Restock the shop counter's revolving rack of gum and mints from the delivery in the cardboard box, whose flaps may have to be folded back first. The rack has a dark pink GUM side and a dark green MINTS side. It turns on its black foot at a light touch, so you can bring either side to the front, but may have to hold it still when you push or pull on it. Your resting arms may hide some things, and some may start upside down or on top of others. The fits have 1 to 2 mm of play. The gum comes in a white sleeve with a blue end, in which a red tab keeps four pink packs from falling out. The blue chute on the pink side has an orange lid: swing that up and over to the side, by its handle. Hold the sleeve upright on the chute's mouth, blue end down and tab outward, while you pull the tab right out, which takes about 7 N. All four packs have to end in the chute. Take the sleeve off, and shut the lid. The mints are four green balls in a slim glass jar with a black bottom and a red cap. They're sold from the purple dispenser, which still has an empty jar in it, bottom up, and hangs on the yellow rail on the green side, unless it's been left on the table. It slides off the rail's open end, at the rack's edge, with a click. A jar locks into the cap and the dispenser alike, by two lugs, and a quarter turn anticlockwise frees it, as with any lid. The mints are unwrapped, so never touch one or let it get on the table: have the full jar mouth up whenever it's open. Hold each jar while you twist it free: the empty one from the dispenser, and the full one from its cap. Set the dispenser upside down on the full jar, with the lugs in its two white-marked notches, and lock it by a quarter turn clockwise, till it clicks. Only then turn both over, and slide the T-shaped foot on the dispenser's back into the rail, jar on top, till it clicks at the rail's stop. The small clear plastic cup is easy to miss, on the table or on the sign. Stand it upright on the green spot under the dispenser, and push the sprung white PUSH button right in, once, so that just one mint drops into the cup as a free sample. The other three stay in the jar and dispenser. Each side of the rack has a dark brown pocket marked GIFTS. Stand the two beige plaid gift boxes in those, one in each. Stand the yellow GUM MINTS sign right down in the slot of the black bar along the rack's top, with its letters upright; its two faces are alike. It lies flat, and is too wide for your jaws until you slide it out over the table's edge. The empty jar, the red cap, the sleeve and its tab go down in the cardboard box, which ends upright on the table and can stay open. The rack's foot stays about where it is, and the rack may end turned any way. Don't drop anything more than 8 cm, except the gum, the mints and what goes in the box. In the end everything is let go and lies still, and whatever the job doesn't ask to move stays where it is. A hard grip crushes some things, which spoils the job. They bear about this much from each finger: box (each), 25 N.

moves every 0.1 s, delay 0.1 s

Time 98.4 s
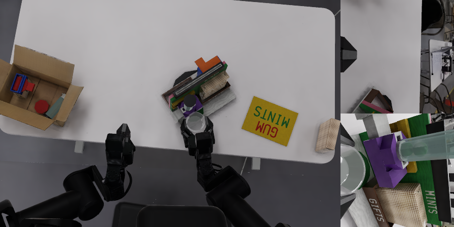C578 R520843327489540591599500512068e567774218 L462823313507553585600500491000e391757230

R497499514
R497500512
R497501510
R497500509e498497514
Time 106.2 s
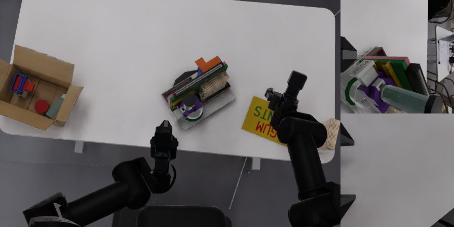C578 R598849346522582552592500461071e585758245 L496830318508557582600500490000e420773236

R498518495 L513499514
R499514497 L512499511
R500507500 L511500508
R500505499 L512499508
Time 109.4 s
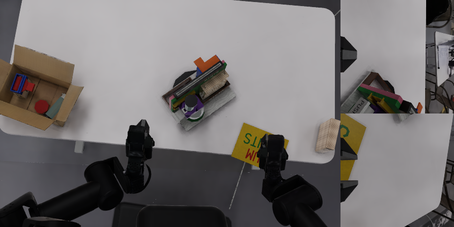C578 R584837303520560578597476494032e605754198 L477825317508557581599500490000e402765234

R497507471505488487500
R499509471504489486500
R499510473505489486500
R499511474505489486500
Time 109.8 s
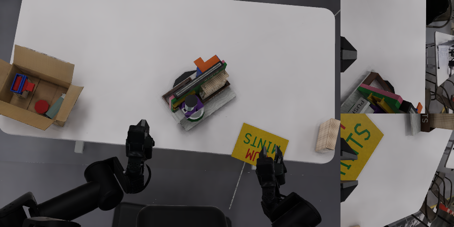C578 R582839294517550585591458506032e606753194 L477825317508557581599500490000e402765234

R500513475504490486500
R499513477504490485500
R498513479505491485500
R498513480505491485500
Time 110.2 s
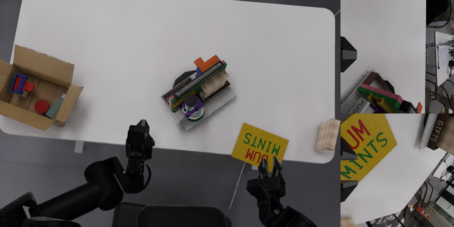C578 R582843286515539591577438514032e605754193 L477825317508557581599500490000e402765234

R499513482504491485500
R499511485505492485500
R499511487505492484500
R499511488504492484500
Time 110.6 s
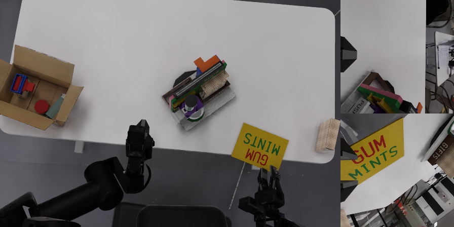C578 R581847280510529595558421518032e602756193 L477825317508557581599500490000e402765234

R500507493502496491500
R500506494503496491500
R499506494504494487500
R500507495502496490500
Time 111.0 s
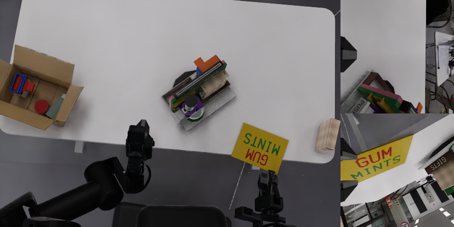C578 R581850277507523597542411518032e599759194 L477825317508557581599500490000e402765234

R500505497503496490500
R500505496504495487500
R500505496503496490500
R500504497504495489500
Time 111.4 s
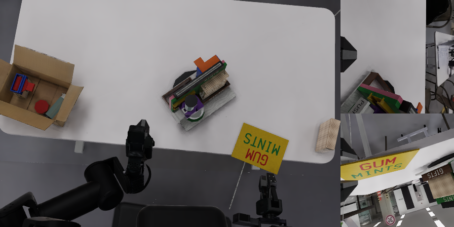C578 R581851275504518598527405516032e596761195 L477825317508557581599500490000e402765234

R501504498505494484500
R500505499505494483500e488508501
R499503500505494483500e488508502
R502502499502498490500
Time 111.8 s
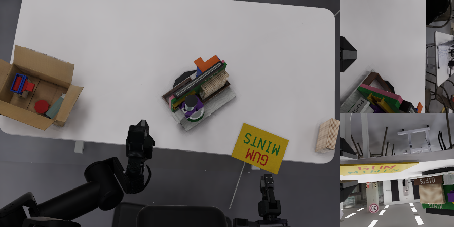C578 R581853275498510599502401511032e593764197 L477825317508557581599500490000e402765234

hold
hold
hold
hold
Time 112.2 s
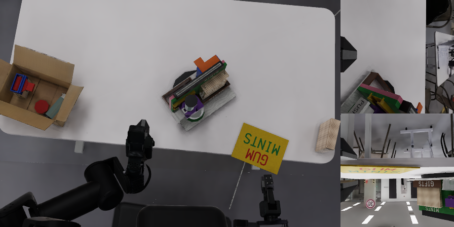C578 R581853275498511599499401511032e592765198 L477825317508557581599500490000e401764236

R502501511 L507492509499507500500
R502502521500499500500 L514483518498513501500
R501501523 L514472527499513502500
R499501519 L514469527499513502500
R498502516 L513469526500512501500
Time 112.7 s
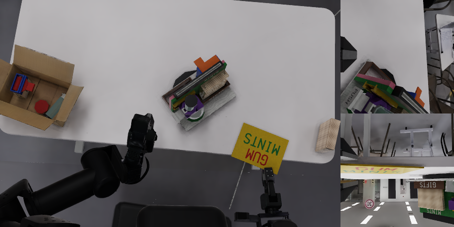C578 R582854282498511599499401511032e591766201 L483818323523562575596501471000e399761243

R498501512 L513469526500511501500
R499501509 L514470526500511501500
R499501507 L514468527500511501500
R499500504 L507478519501507501500
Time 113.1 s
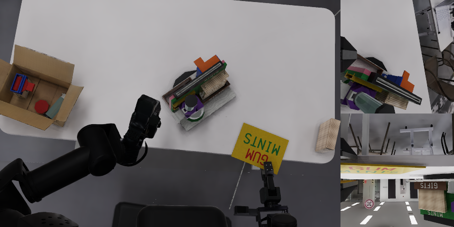C578 R582854287498511599499401511032e590767204 L490808331534565568589500455000e398757253

L509478520501508501500
L513479520498512502500
L511475524500510501500
R499501500500500501469 L511480525500512501500
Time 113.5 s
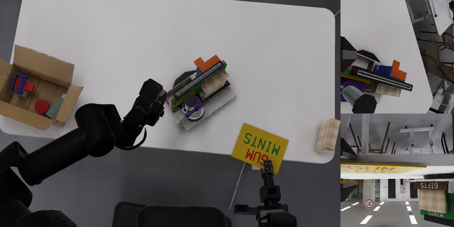C578 R582854287498511599499401511032e589767204 L494800338543566562582501442000e400752263

R499501500500500501469 L514487524498516502500
R500500500500500500482 L511498524499516503500
L509509520499516502500
R501502499 L504524510498512502500
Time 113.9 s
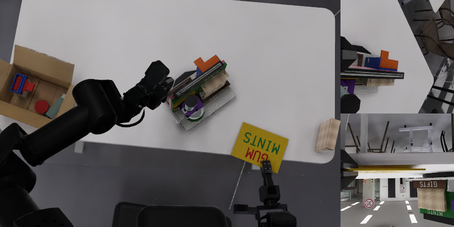C578 R581854287497510599500400510005e589767204 L500800344555569546564499424000e404748271

R501502498 L501529506499507502500
R501502498 L502532499499504502500
R501501499 L503529497
R501501499 L508518488e507513492
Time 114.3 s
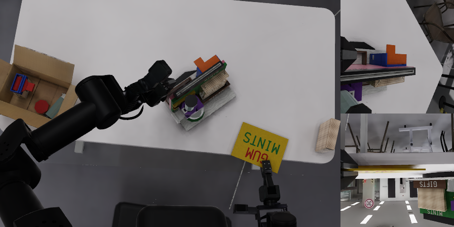C578 R581854287497510599500400510005e589767204 L501811345557570542559500419000e407749273

R501501499 L511509481e504512490
R501501499 L518502476
L520501473
L527501473
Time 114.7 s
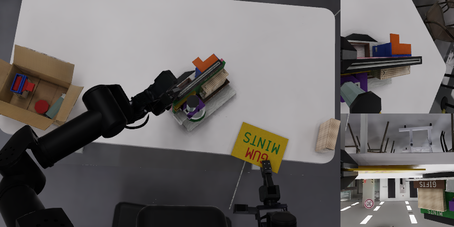C578 R581854287497510599500401510005e589767204 L506813337556571543560501420000e409753270

L531501476
L533501483
L535500487
L536500495
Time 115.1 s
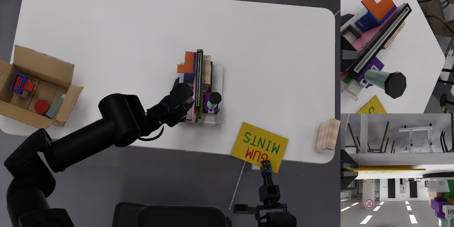C578 R581854287497510599500401510005e589767204 L518813330557571542559500420000e416757270

L535501502
L533499510
L532499515
L528499521
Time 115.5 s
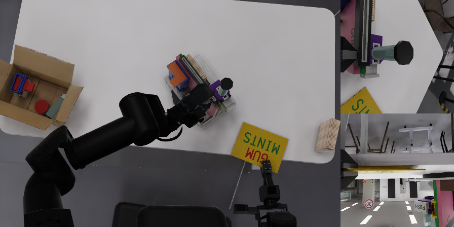C578 R581854287497510599500401510005e589767204 L532814332557571541559499419000e428758273

L526498524
L520498529
L516497531
L507497520
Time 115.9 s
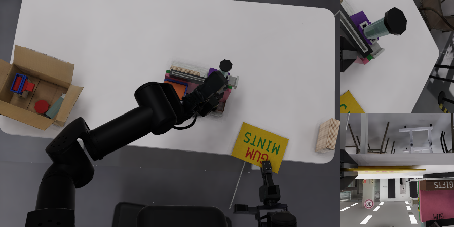C578 R581854287497510599500401510005e589767204 L540814342557571541559499419000e439756277

L504497516
L503500516
L502492511
L501486503
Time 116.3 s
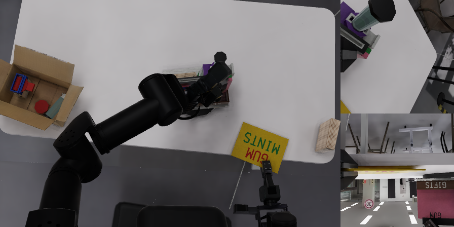C578 R581854287497510599500401510005e589767204 L542812346557571541559499419000e443753280

L501488500
L500490501
L499491500
L500490500
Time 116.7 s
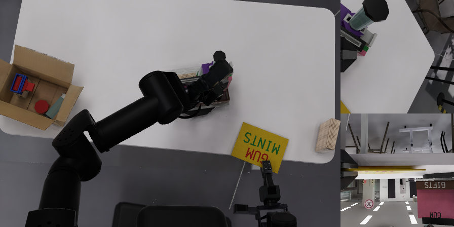C578 R581854287497510599500401510005e589767204 L542809346557571541559499419000e442752281

L500491500e495493506
L500491501e495493506
L499491502
L499493500
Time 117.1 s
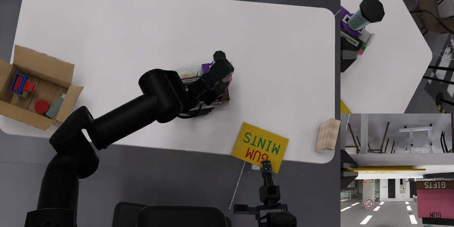C578 R581854287497510599500401510005e589767204 L542806345557571541559499419000e441751282

L499496501
L499498502
L500499502
L500499502
L499499502
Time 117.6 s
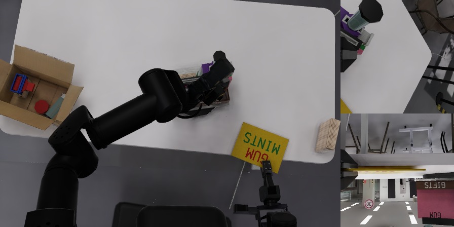C578 R581854287497510599500401510005e590767204 L542805345557571541559500419000e440751282

hold
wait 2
R500493500 L492507493504494497500
R500486500 L484514486508488495500
R499478500 L480525473508488494500
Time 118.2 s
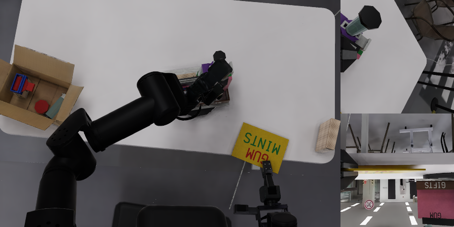C578 R581852287497512599499401512004e592765202 L539805345555565552567503425000e437755277

R498473501 L480525470508488494500
R498479503 L480526467508489494500
R498488505503500501498 L481525467508490494500
R497493505503500501498 L480526467507490495500
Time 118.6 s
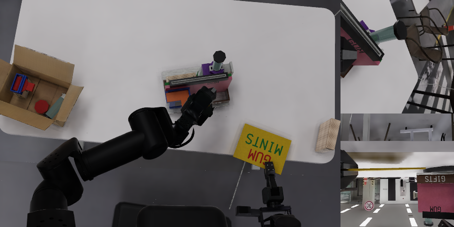C578 R582847285498513599499401513003e597761199 L529813335549548573581507441000e428766261

R496493506503500501498 L481524468507491495500
R496494506503499501498 L480526470508491494500
R496494506503499501498 L477529473509491494500
R497495505 L476532479509491493500
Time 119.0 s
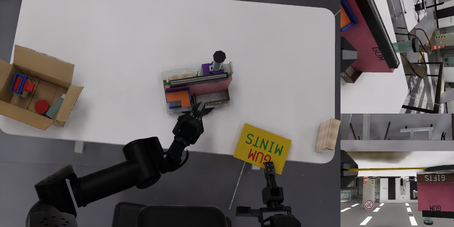C578 R582846286497511599499401511003e597761199 L521820327543533584588507452000e427771249

R498496504 L477532485509492492500
R499497503 L479529499507493493500
R499499502 L483524511505495493500
L489509521503497496500
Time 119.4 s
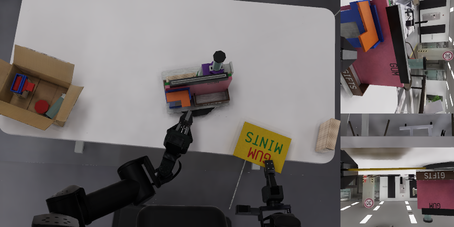C578 R581845287497510599499401510003e597761199 L513830327538518591592500462000e432774243

L494501524
L501483517
L505474507
L502465501
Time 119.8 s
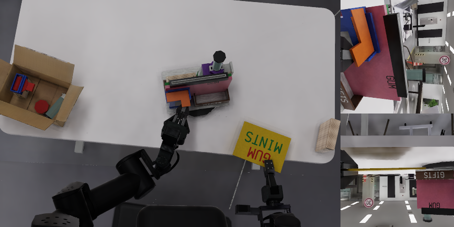C578 R581845287497510599499401510003e597761199 L512826333536518591593501463000e433774245

L496463499
L495472498
L487478496
L477478494
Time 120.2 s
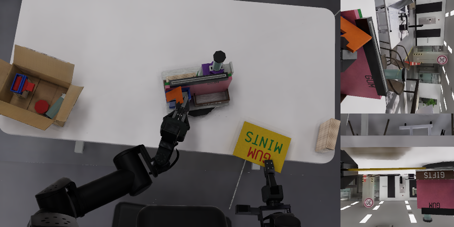C578 R581845287497510599499401510003e597761199 L510814333537517591593500463000e423772245

L479484496
L477490495
L472492493
L479496495
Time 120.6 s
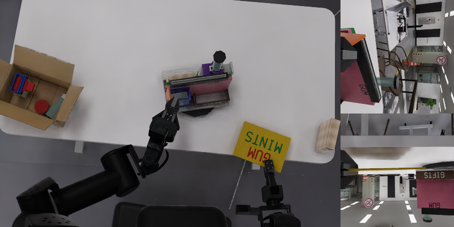C578 R581845287497510599499401510003e597761199 L500808332537517591593500463000e413769244

L483500496
L482501495
L485502496
L497500491
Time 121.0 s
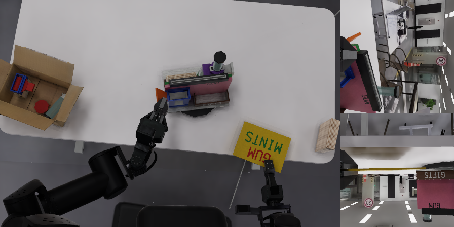C578 R581845287497510599499401510003e597761199 L493809331536517592593501463000e407766243

L504497488
L506498488
L505499489
L504499490
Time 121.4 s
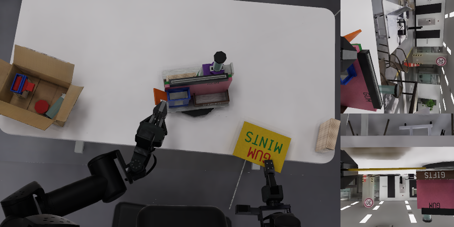C578 R581845287497510599499401510003e597761199 L494807328536517592593500463000e406766241

L504500490
L503500491
L504499491
L503499492
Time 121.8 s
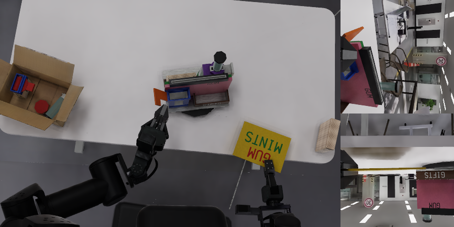C578 R581845287497510599499401510003e597761199 L495807325536517592593500463000e406766240

L502500495
L501501497
L501500498
L501500498
L501500498
L501500498
hold
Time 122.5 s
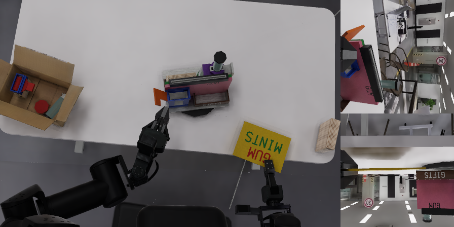C578 R581845287497510599499401510003e598761199 L496807324537517591593500463000e405766240

hold
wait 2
R493490508494499501498 L486498502498502503540
R486480517488497502498 L473497505496503505540
R492482512494498502498 L478496506498502504540
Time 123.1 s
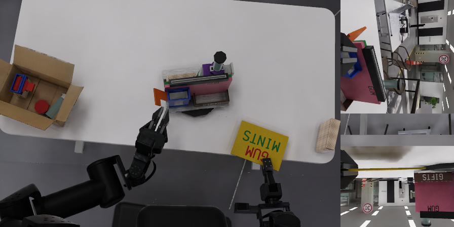C578 R578842291495520598501402520003e601758199 L491807324538522590592502460029e401763240

R494482511494498502498 L483495505499502504540
R489480515489497502498 L480495504497502505540
R488473519490496502498 L476494506497502505529
R488471520490496502498 L477493505498503505514
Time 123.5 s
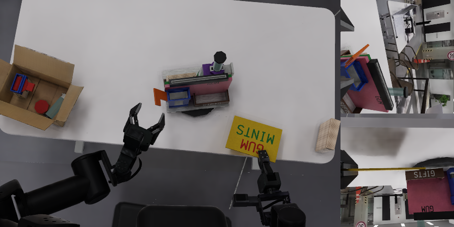C578 R573835296489532594503406533003e609750200 L483806325539528588590507458080e392756242

R488471520490497502498 L475495504498503506500
R488470521491497502498 L475495505497503506500
R487470520490496502498 L476495505497503506500
R488469521490496502498 L476494505498503506500
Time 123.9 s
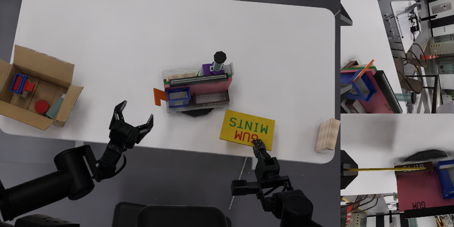C578 R567826303483548586504413549003e615743203 L473805326540535584587512453084e384747243

R488468522491497502498 L476495504497503506500
R488468522491497502498 L476495504497503506500
R487468521490497502498 L475495504497503507500
R488467522490497501498 L475496503497503507500
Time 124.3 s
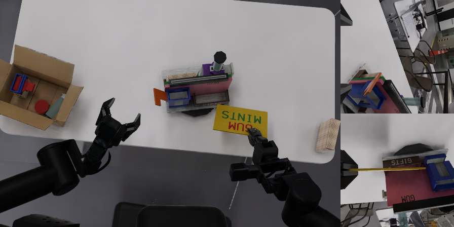C578 R561815310477561576505423563003e618739208 L463805327541544580584518448084e378738244

R487467523491496502498 L476495504498504507500
R487467524491496502498 L475496503497504508500
R486468523491497502498 L475496504497503508500
R485468523491497503498e493507521 L476496504497504508500
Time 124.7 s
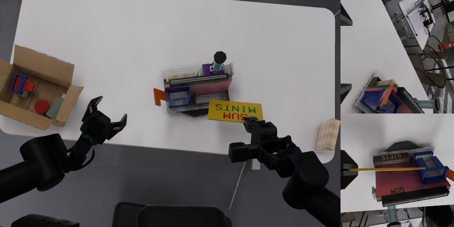C578 R556804317471572563503435576003e618738216 L453804327540552576578524442084e374728245

R485469524490497503498e490508524 L475497504497504508500
R486472523491497503498 L475496504497503507500
R485471524491497503498 L475497504497504508500
R485472524489497502498 L473498504497505510500
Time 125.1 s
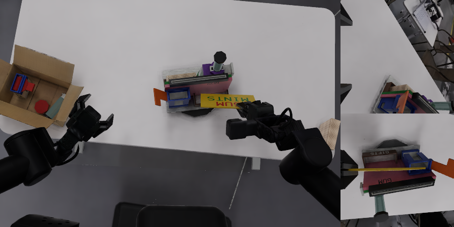C578 R550794325464580548501449586003e614740226 L444804328538561570571529436084e371720245

R486474523491497502498 L476497505498503508500
R485476523490497503498 L474498505497504509500
R483478523488496503498 L468500505495506512500
R488482518494498502498 L476498507498503509500
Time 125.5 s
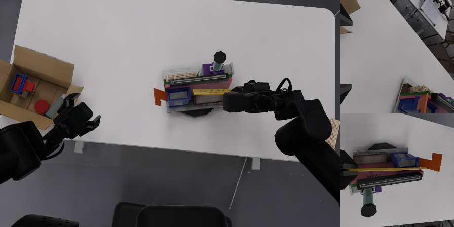C578 R543784334459586531498465594003e607740242 L432805328532571563560536429084e369713244

R487485518493498502498 L476498508498503509500
R484487519486496502498 L470503505495506512500
R479483526486495503498 L462502509495506515500
R479484528486495504498 L463502510495506515500
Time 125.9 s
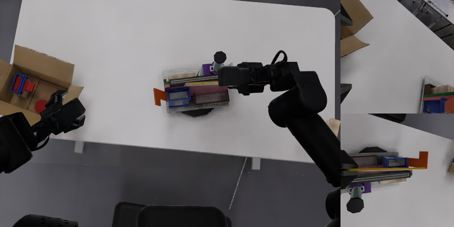C578 R538780341455588514494481598003e598737255 L421807329525579556548540422084e369711245

R479491528485495503498 L465503511495507515500
R479494529484496503498 L465505512495507515500
R486496517491498502498 L467507512495507514500
R495496507 L468508513495507515500
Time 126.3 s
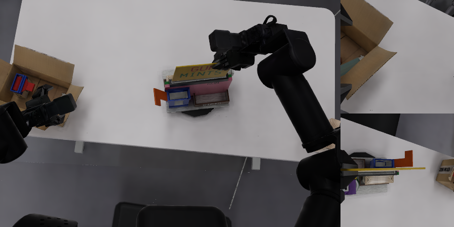C578 R530778350450587495488499599003e584731269 L406810333511588547528542414084e370713246

L469509513495506515500
L470511513494506515500
L470512514494507515500e508525507
L472513516495507514500e510526508
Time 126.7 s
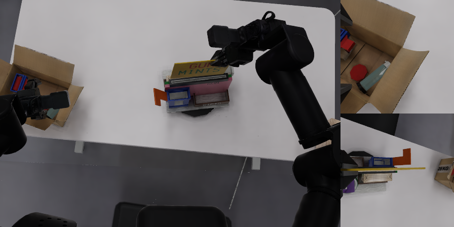C578 R531778350450587495489499599003e582730271 L393814339494592540507540409084e372720249

L473518513494507514500
Re503494501 L473517514494507515500
Re504493501 L476514517495506513500
R504500501 L481511515496505511500
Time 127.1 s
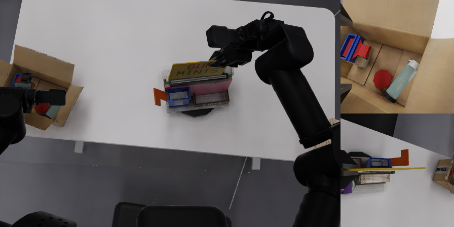C578 R530778350450587494488500599003e583729271 L381821344477591534489532406084e377728253

L485509513497504509500
L493505508498502504500
L494504507499501503500
L492504508499502505500
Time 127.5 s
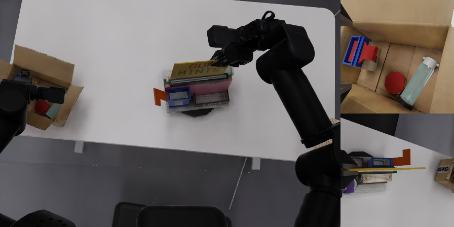C578 R531778350450587494488500599003e583729271 L377823348470590532482528406084e381732257

L493505506498502504500
L495503506498502503500
L494502506499501503500
L495503505499501503500
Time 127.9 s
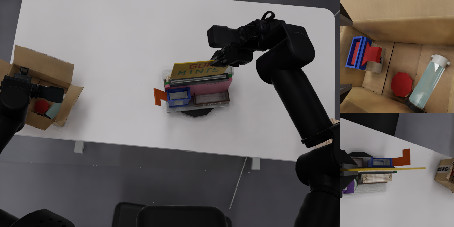C578 R531778350450587495488500599003e583728271 L374825350466589531478525406084e383734260

L495503505499502503500
L495503505499502503500
Re503495501 L497501504
Re503495501
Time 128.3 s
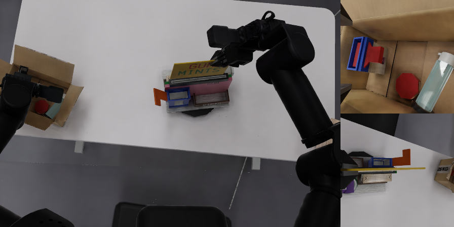C578 R530778350450586494489500599003e583728271 L372827351463588531474522406084e384735261

hold
hold
hold
hold
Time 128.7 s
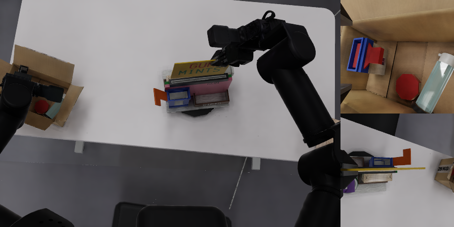C578 R531778350450587495488500599003e584727271 L372826352463588531474523406084e385735261

hold
hold
hold
hold
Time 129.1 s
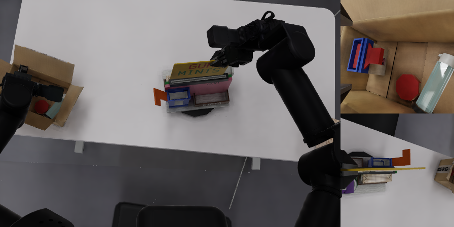C578 R531778350450587495488500599003e584727271 L372826352463588531475522406084e386736262

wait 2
R501507500499500501498 L496510503
R502514500498500501498 L491520506
R501516499 L490524507
R499513498 L491521507
R498508499 L495514505
